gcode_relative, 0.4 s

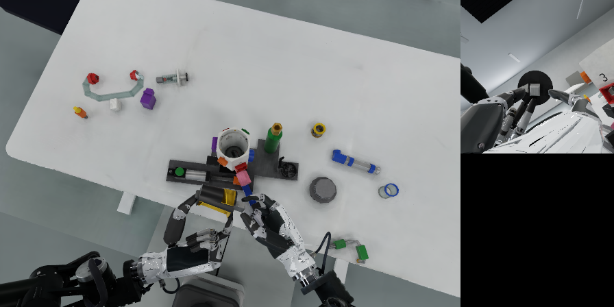R 307 -12 166, 8 87 48, 81 22 -54, 29, tips 0 102 196, -1 163 205, -11 117 143, -31 122 144, -48 129 144. L 285 43 168, 98 -6 18, 1 -95 -32, 64, tips 26 87 198, 27 177 208, 31 119 145, 50 121 142, 66 128 140. Camera 241 -21 760, 25 12 -96, 36 -93 -2

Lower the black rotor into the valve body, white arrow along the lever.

T1 G91 G1 X0.0 Y3.7 Z1.9 A0.0 B0.0 C0.0 S33.5
T2 G91 G1 X0.0 Y0.0 Z0.0 A0.0 B0.0 C0.0 S17.9
